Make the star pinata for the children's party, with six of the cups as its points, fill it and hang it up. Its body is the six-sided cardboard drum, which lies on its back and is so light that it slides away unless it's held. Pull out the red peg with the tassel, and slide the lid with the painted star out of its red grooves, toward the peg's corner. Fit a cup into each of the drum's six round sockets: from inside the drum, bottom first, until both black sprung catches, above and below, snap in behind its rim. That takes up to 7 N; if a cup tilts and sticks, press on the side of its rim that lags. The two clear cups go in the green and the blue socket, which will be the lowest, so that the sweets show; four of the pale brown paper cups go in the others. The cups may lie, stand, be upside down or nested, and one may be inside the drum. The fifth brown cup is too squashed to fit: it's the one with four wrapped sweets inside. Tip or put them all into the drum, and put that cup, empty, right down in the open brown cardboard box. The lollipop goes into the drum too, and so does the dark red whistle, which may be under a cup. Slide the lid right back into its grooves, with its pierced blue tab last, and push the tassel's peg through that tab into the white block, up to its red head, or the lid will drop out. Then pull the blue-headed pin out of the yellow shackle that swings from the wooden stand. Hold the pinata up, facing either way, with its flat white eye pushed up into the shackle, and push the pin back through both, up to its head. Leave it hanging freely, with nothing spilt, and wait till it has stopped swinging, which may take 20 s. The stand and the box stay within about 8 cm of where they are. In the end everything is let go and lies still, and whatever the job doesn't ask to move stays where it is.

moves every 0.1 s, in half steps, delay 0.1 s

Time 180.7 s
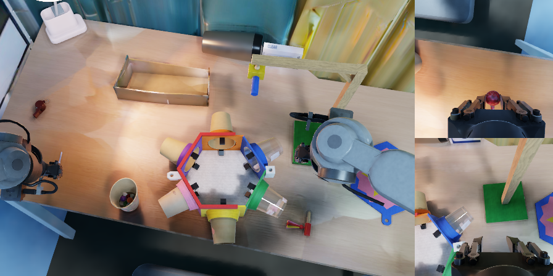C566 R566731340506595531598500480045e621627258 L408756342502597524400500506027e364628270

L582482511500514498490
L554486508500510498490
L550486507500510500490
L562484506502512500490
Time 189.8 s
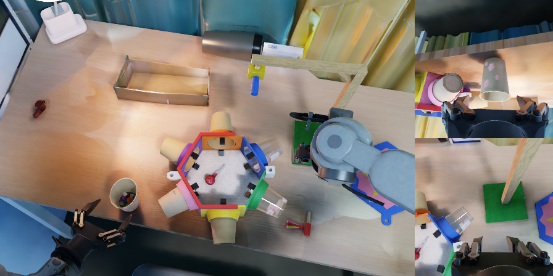C566 R566731340506595531598500480045e621627258 L450748318537555575410501544088e366641272

L489504498
L491506498e493508483
L496502501e493506485
L497500505
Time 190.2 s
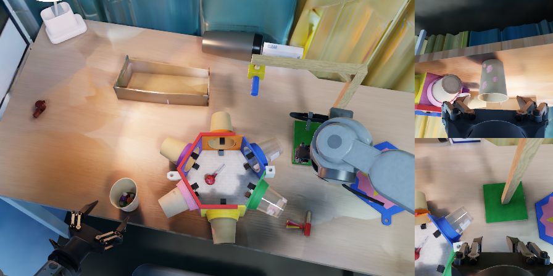C566 R566731340506595531598500480045e621627258 L448748317537553576410500544088e366641271

hold
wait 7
L510514518
L517530535
L522530541
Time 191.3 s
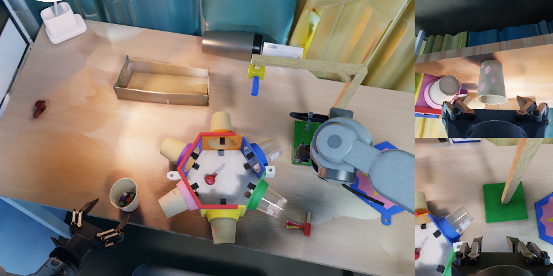C566 R566731340506595531598500480045e621627258 L449750320537554576410500544088e366643272

L517530533e517532515
L517530533e513534506
L515530534
L510516520502500500460
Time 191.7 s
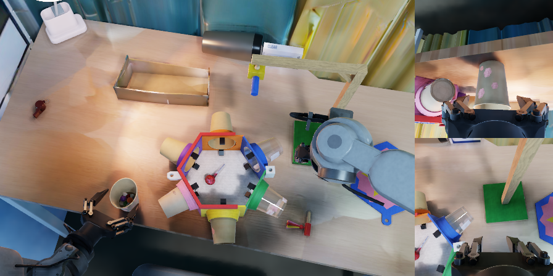C566 R566731340506595531598500480045e621627258 L453756328537553576410500544088e370648277

L503506504502500500460
L499504496500500500460
L501504496498500500460
L501504496498500500460
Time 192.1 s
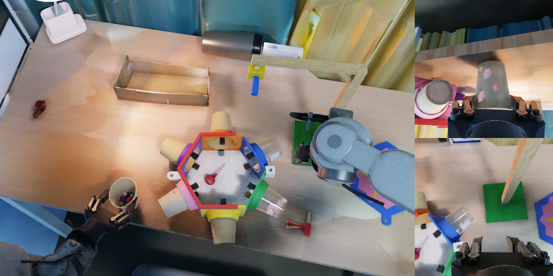C566 R566731340506595531598500480045e621627258 L454757330537552577410500544063e371650278

L501504496498500500460
L504460497
L508418498
L538404509500502490490e467462457
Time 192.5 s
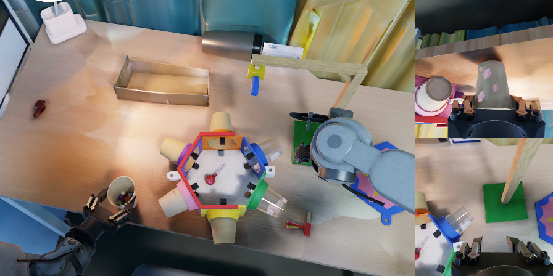C566 R566731340506595531598500480045e621627258 L453752330536554576410499544063e370647276

L566416516499504484490e483480477
L576426526497504482490
L583430529494504481490
L586432532494506481490
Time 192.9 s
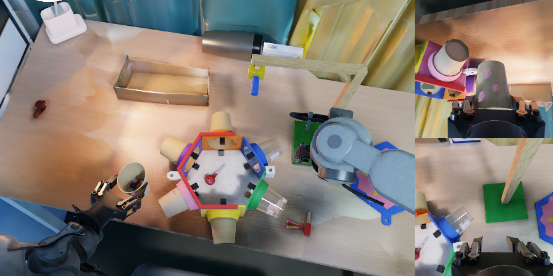C566 R566731340506595531598500480045e621627258 L465737334543552574411509545063e366642272

L589434529494508481490
L582450525493506483490
L577466518491506487490
L570476513492506489490
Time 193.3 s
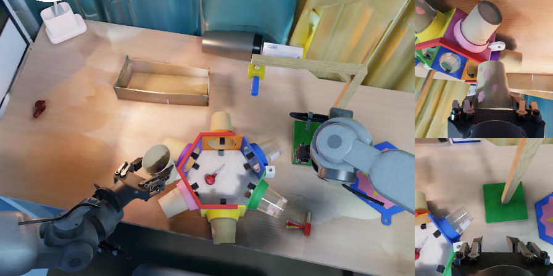C566 R566731340506595531598500480045e621627258 L481727340552551569415522547063e370642278

L569484511494506489490
L570492513492506489490
L567496511490506490490
L567500511492504491490
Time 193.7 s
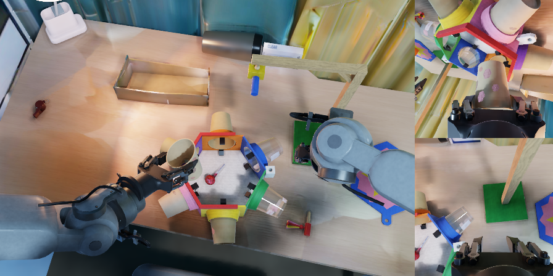C566 R566731340506595531598500480045e621627258 L495724342558551563419532549063e376644286

L569506507490504492490
L564508504490504492490
L538506505495502497490
L529508502495502497490
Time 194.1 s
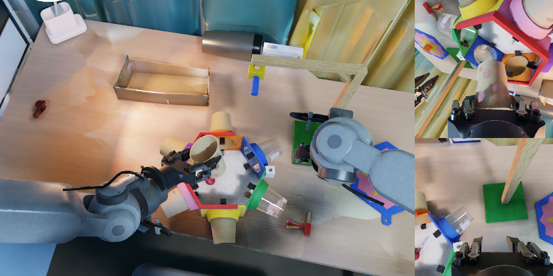C566 R566731340506595531598500480045e621627258 L508725343563551558422540549063e383647293

L531510500493502497490
L533506500495502497490
L527504501495500497490
L520506500
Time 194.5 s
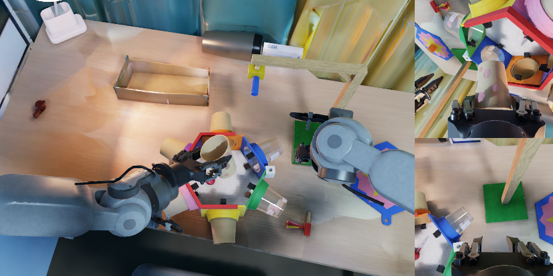C566 R566731340506595531598500480045e621627258 L514726344565552556424543548063e387649296

L518504499498502498490
L514506497
L512504500
L512504498498500498490
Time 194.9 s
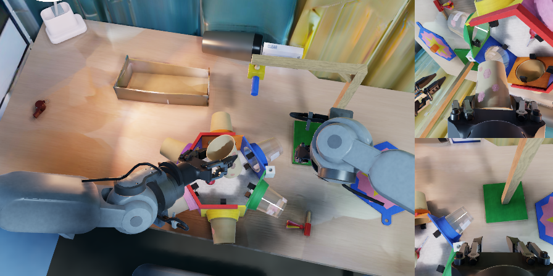C566 R566731340506595531598500480045e621627258 L517727344566552555424545548063e389650297

L512504498
L510504498498500498490
L508502498
hold
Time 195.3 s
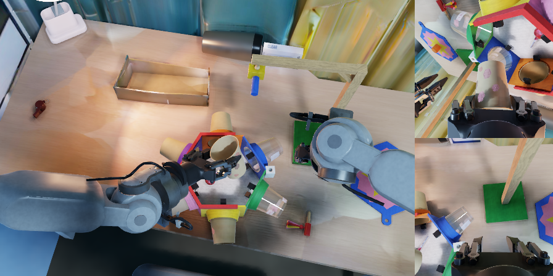C566 R566731340506595531598500480045e621627258 L519727344566552554425546547063e390651298

hold
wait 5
L500516502490492490490
L502532502480484481490
L500542502476482480490
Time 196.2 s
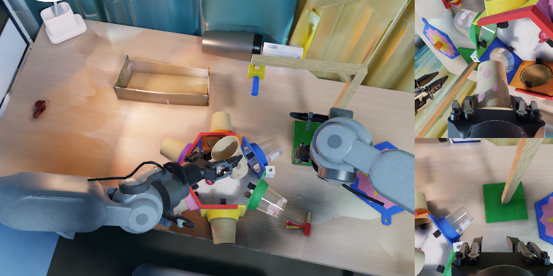C566 R566731340506595531598500480045e621627258 L520729344567552554426552542063e391653298

L503538504478482480490
L501522506488488488490
L500520502488492492490
L503518504488490488490
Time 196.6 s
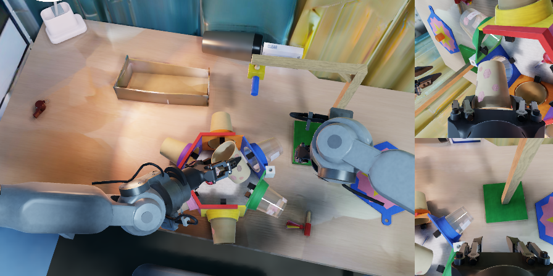C566 R566731340506595531598500480045e621627258 L520736344567552554429565526063e392659296

L500522502488490488490
L502516500490492492490e499528484
L501510504492492491490e497528482
L502510502490492490490
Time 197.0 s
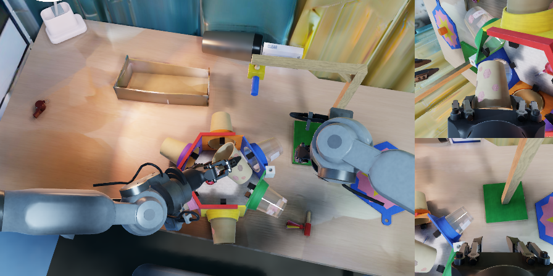C566 R566731340506595531598500480045e621627258 L521739345567551554433572515063e392663294

L500512502488490490490
L500510502490492490490
L502508502485488485490
L498510502478482480490
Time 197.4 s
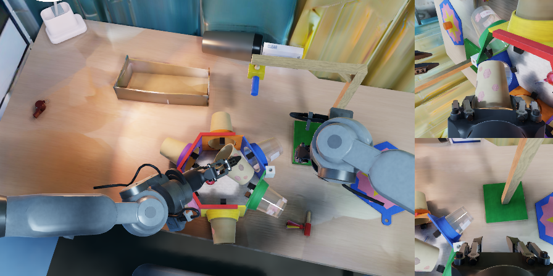C566 R566731340506595531598500480045e621627258 L521741345567550554438579504063e392667291

L500504502477482478490e492532469
L500502500477482478490e492532467
L498500500477482478490
L498498502477484478490
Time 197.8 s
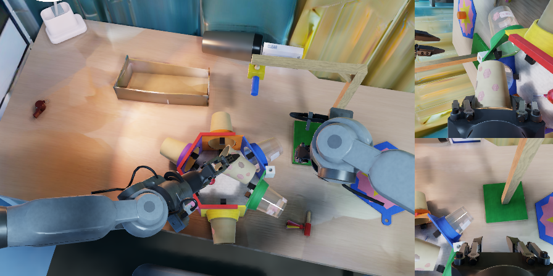C566 R566731340506595531598500480045e621627258 L521742345568549554453586482063e391673286

L497498505477482478490
L496498503477482478490
L498500500477484478490
L500500500477484478490
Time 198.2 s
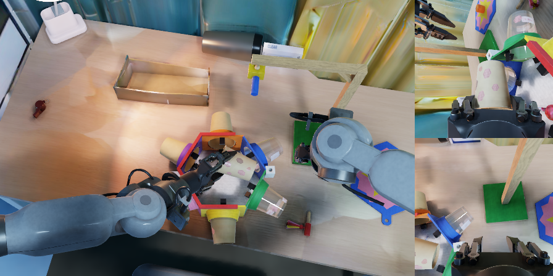C566 R566731340506595531598500480045e621627258 L521742345569547555471588462063e390677282

L498500502477484478490
L500498500479484476490
L500498502479484476490e500526469
L502500500477484478490
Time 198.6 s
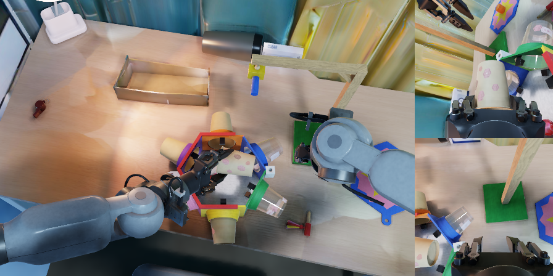C566 R566731340506595531598500480045e621627258 L521742345570544556491583445063e389680277

L500498502477484476490
L500496502477484476490
L498500502477484478490
L500496500479486476490
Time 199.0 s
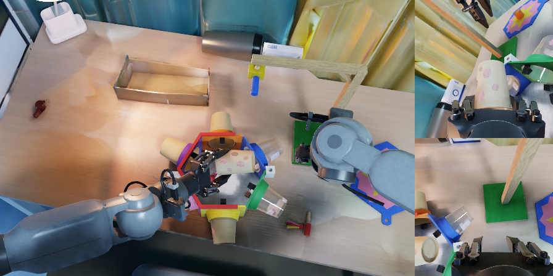C566 R566731340506595531598500480045e621627258 L521742345571542556512571431063e389685272

L500498500479486476490
L498500502477484476490
L500498502477486476490
L498500502479486476490
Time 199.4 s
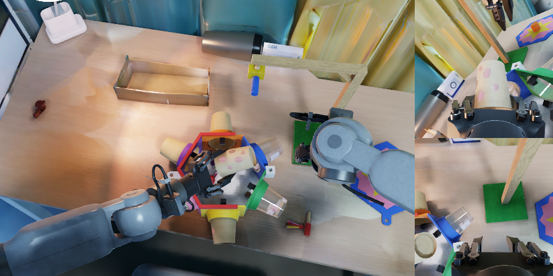C566 R566731340506595531598500480045e621627258 L521742345572539557531555422063e390688267

L498500502489490486490
hold
hold
hold
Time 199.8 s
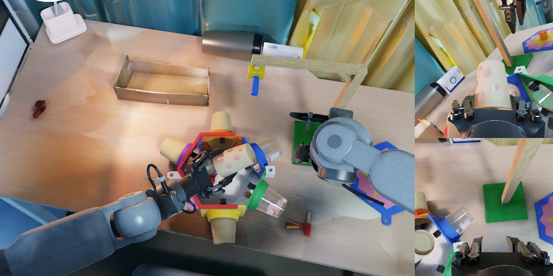C566 R566731340506595531598500480045e621627258 L521742345572537558540546421063e390690265

hold
hold
hold
hold
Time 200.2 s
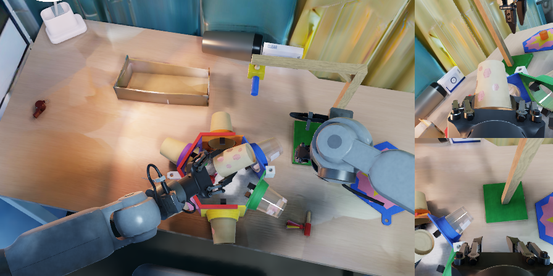C566 R566731340506595531598500480045e621627258 L521742345572537558540546421063e390689265

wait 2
L495486497510508510490
L490472492520514520490
L490462492523516526490
L495464487523516526490
L494464491525516524490
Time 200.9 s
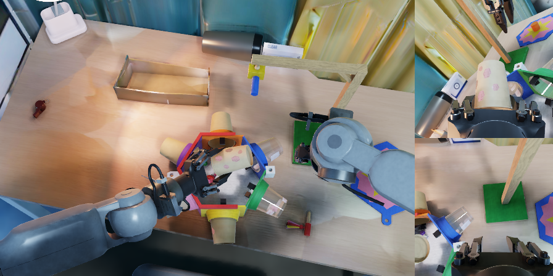C566 R566731340506595531598500480045e621627258 L519737344571540557525562426063e387685268

L490468492523516526490
L484472503522514528490
L483472509522514528490
L474482525518510531490
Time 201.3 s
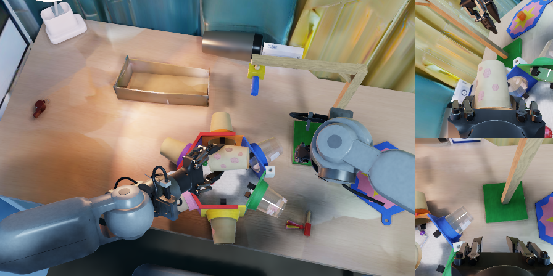C566 R566731340506595531598500480045e621627258 L516731344569545557504577436063e384678273

L471488538517508533490
L467488549517506533490
L462492554517506533490
L459494559517506535490
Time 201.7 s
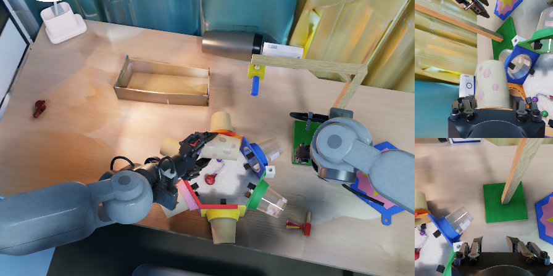C566 R566731340506595531598500480045e621627258 L510729352560553559481582446063e384671279

L455494564517506535490
L455492564517508533490
L453494564515508534490
L469498541509502523490
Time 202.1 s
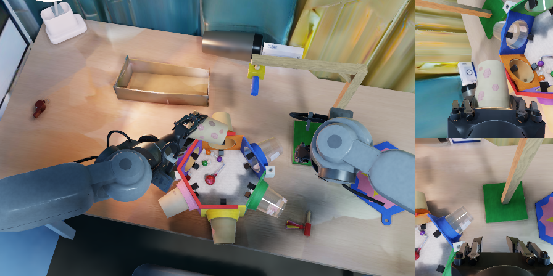C566 R566731340506595531598500480045e621627258 L501727364550559563458580458063e384665286

L472498542508502521490e508496511
L465502550510508529490e509492515
L468496545508504521490
L470496545508504521490
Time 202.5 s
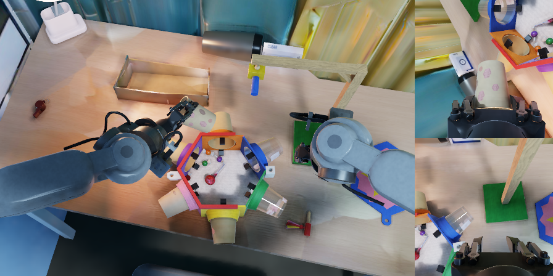C566 R566731340506595531598500480045e621627258 L495726373541563566443574465063e386662289

L465504550508506529490
L468500547507502523490
L468502547507504523490
L461508552508506531490
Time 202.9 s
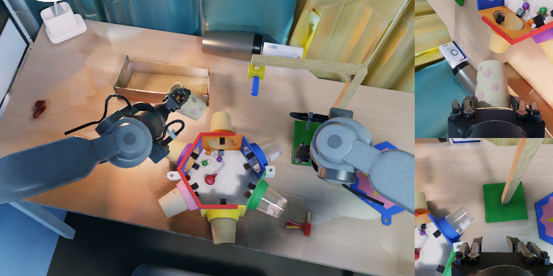C566 R566731340506595531598500480045e621627258 L489726381533566568430565471063e388658293

L464504546507502523490
L466506545505504524490
L458510555504506532490
L466504547505502524490
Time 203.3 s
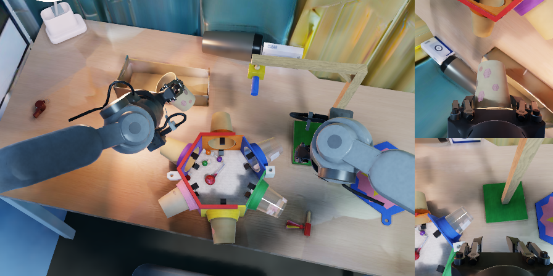C566 R566731340506595531598500480045e621627258 L483728390523568569418552477063e391656297

L466506547505502524490
L459514553504504532490
L466506543503502524490
L466508543503502526490
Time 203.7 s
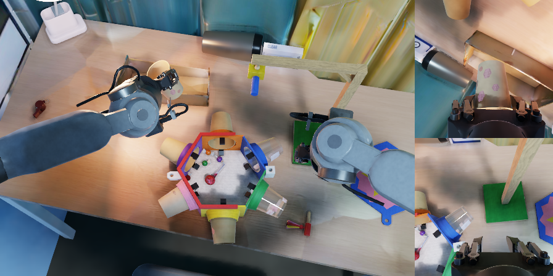C566 R566731340506595531598500480045e621627258 L477729400513569571409536481063e396653302

L458512555505504534490
L469508541504502522490
L465506541505500524490
L461512550507504533490
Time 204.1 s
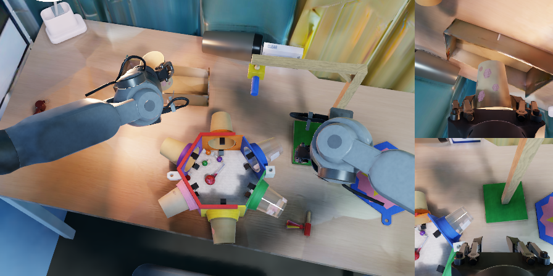C566 R566731340506595531598500480045e621627258 L471731408502569573403520484063e402652305

L467532549508504531490
L467556539505502526490
L476554523501502518490
L482552510502500508490
